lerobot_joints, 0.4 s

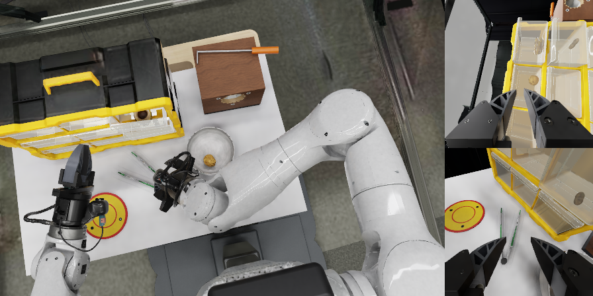R joints -19 -81 -28 -108 100 10 -59, 300 154 84, 48 45 -75, 76 -64 10, 49. L joints 140 -48 -106 -113 51 -19 34, 366 298 261, 91 -37 17, 13 -13 -98, 25. Camera 155 31 1025, 19 -4 -98, -21 -98 0
{"right_j1.pos": -18.9, "right_j2.pos": -81.0, "right_j3.pos": -28.5, "right_j4.pos": -108.4, "right_j5.pos": 100.5, "right_j6.pos": 10.2, "right_j7.pos": -58.8, "right_grip.pos": 62, "left_j1.pos": 140.3, "left_j2.pos": -47.8, "left_j3.pos": -105.8, "left_j4.pos": -112.5, "left_j5.pos": 51.2, "left_j6.pos": -18.7, "left_j7.pos": 33.5, "left_grip.pos": 31}

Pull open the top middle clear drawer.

{"right_j1.pos": -23.5, "right_j2.pos": -85.5, "right_j3.pos": -25.2, "right_j4.pos": -101.2, "right_j5.pos": 105.2, "right_j6.pos": 9.6, "right_j7.pos": -57.3, "right_grip.pos": 69, "left_j1.pos": 137.1, "left_j2.pos": -42.6, "left_j3.pos": -107.8, "left_j4.pos": -106.8, "left_j5.pos": 52.9, "left_j6.pos": -26.3, "left_j7.pos": 39.5, "left_grip.pos": 33}
